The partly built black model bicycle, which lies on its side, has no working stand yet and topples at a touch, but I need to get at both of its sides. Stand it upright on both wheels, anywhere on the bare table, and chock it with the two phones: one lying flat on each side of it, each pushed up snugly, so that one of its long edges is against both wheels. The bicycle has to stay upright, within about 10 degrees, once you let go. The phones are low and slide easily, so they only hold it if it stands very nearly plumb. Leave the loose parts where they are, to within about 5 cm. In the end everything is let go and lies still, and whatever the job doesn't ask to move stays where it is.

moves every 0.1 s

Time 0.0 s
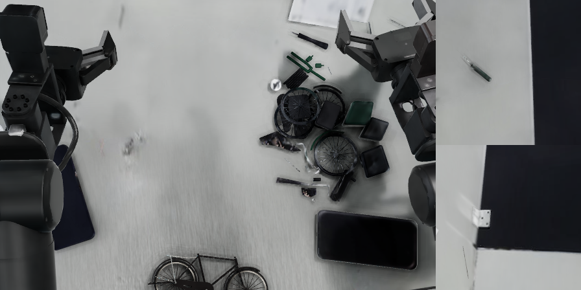C581 R555686336476525594597501524107e582652200 L445688324505557582600499495107e445655196

R501502485497495496500 L499501495498505505500
R503505470493490493500 L498502489497511510500
R504505473494492494500e537486486 L499501491498509508500
R504504473495492494500e539483488 L500503490497509508500e468491498
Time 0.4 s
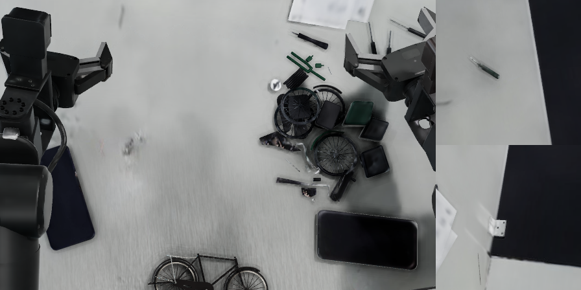C581 R557687327469533589594496534107e591648195 L444689320508560579598508483107e437654195

R501505467493488492500 L500503487496512510500e462488499
R501506473494491494500 L497501490497509509500
R503504473495492494500 L500502490497510509500
R503505467493489492500 L501503488496512510500
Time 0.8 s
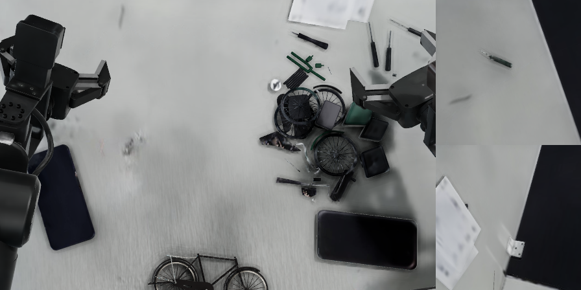C581 R557689315461543581588491547107e602642191 L443690316511566575593520469107e425649194

R504505473494491494500 L499502491497509508500
R504504474494492494495 L500501491498509508495
R503505467493490492495 L499501488497512511495
R503503473495491494500 L499501490497510508500
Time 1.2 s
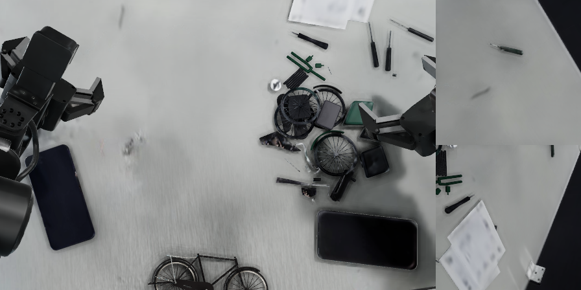C581 R559691304455554571580487559103e611634187 L443691312513571570584530455103e416644195

R503505473494491494500 L500502491497510508500
R504506467493489492500 L500502489497512511500
R503504474495492494500 L500501491498509508500
R503504472494492494500 L500501490497509508500
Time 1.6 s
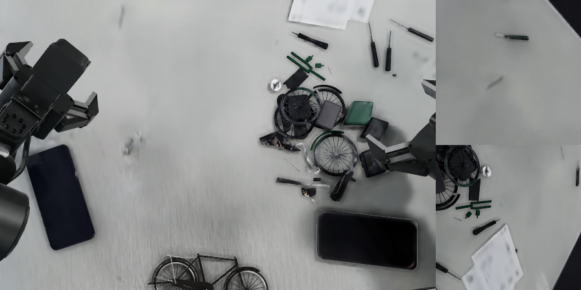C581 R560692293452563561570486570102e618627185 L442691308513575565573537443102e408639197

R504505466493489492500 L499502488496512510500
R504504474494491494500 L499501491497509508500
R503505473494491494500 L500502491498509508495
R504505467493489493500 L500502488497512510495
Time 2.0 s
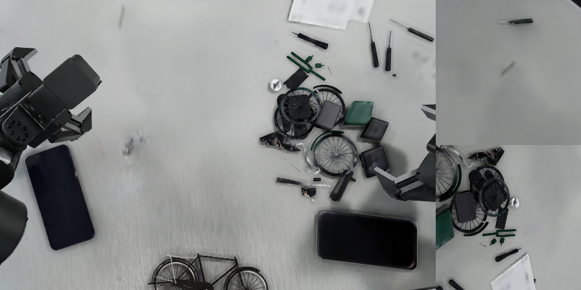C581 R562694282451572549558486580102e624619185 L441692304512579560559543432100e401633199

R503504473494492494500 L500501491497510508500
R503504473494492494495 L500501491497509508500
R503504467493489493495 L499502488497512511500
R503504473494491494495 L499501490497509508500
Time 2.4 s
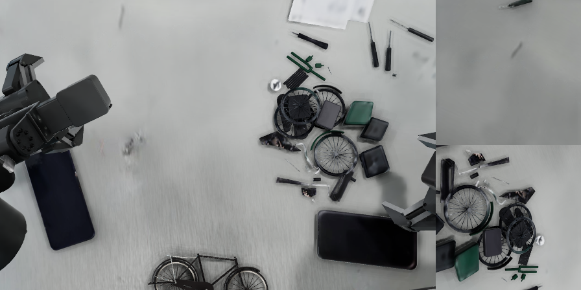C581 R563696271453581536547488588098e629611187 L441693300509583554543546422098e395627203

R503504472494491494500 L500502490497510507500
R504505467493489492500 L499502489497512509500
R503504473494492494500 L499502491497510508500
R502503472494491494500 L500501490497510507500
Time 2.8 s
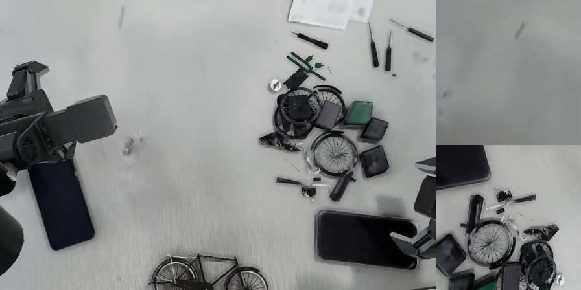C581 R565697260457587523534492594097e633605189 L440694296507587549526546415098e392621205

R504505466493489493500 L500501488497513508500
R502504473494491495500 L499502490497510506500
R503504472494491494500 L499502490497511505500
R504504467493489492500 L499502489497514506500
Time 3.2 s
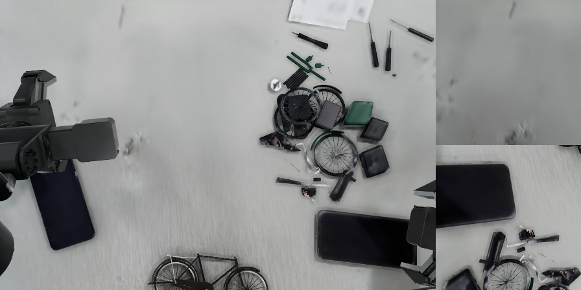C581 R567699249464593511521497598097e636600194 L440694292507589545507544411098e389616206

R502503471494492495500 L497502491497510505500
R499501487497497499500 L497503489496511505500
R499501496 L497503487496516506500
L495504485495518506495
